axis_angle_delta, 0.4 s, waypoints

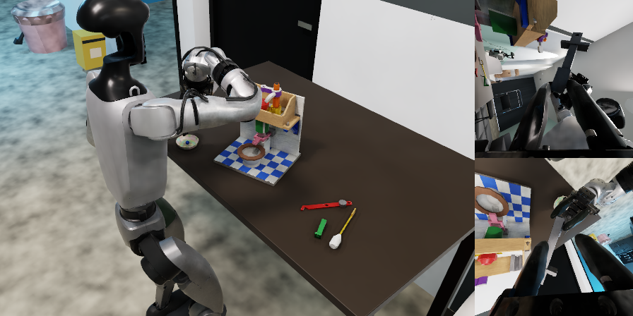R 215 64 222, 25 49 -83, -75 65 16, 42. L 210 83 163, 50 -64 59, -17 59 79, 23. Camera -293 -829 783, 47 65 -60, 81 -58 0

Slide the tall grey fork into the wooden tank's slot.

right position: -0.9 -1.5 2.4; rotation: -0.04 0.51 0.86 0.8; gripper: 4.2
left gripper: 0.0
